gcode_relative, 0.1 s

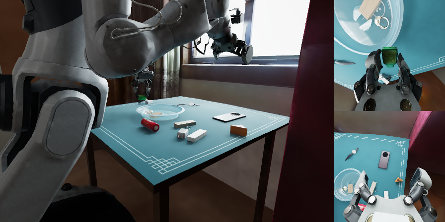R 456 -248 266, 80 12 -58, 14 -99 -2, 121. L 315 176 87, -10 -19 -98, -89 45 0, 42. Camera -192 -656 259, 61 75 -25, 78 -63 0

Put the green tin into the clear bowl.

T2 G91 G1 X5.7 Y-13.1 Z0.2 A0.0 B-0.1 C1.6 S0.0
